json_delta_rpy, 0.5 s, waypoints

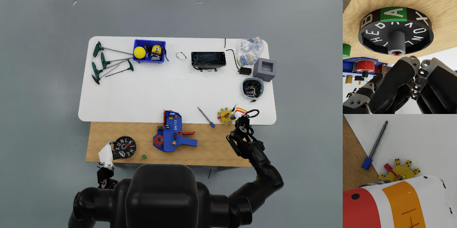R 470 -350 93, 26 43 -86, 87 -50 0, 30, tips -41 126 185, -43 177 202, -46 125 145, -65 132 133, -87 137 128. L 255 260 83, 57 -51 -65, 68 73 2, 43, tips 35 99 196, 38 176 208, 41 119 149, 61 124 139, 84 127 136. Camera 79 -25 1306, 29 1 -96, 4 -100 0

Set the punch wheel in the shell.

{"right": {"position": {"x": -0.2, "y": 0.2, "z": 0.0}, "rotation": {"roll": 0.0, "pitch": -0.1, "yaw": 0.0}, "grip": 0.28, "thumb": {"thumb_x": 0.0, "thumb_y": 0.3, "thumb_z": -0.1}, "index": {"index_x": 0.0, "index_y": 0.1, "index_z": 0.0}, "little": {"little_x": -0.1, "little_y": 0.0, "little_z": 0.1}}, "left": {"position": {"x": -1.7, "y": -5.7, "z": -13.8}, "rotation": {"roll": -1.4, "pitch": 0.4, "yaw": 1.4}, "grip": 0.50, "thumb": {"thumb_x": 0.0, "thumb_y": 0.4, "thumb_z": 0.0}, "index": {"index_x": 0.0, "index_y": -0.4, "index_z": 0.0}, "middle": {"middle_x": -0.1, "middle_y": 0.0, "middle_z": -0.2}}}
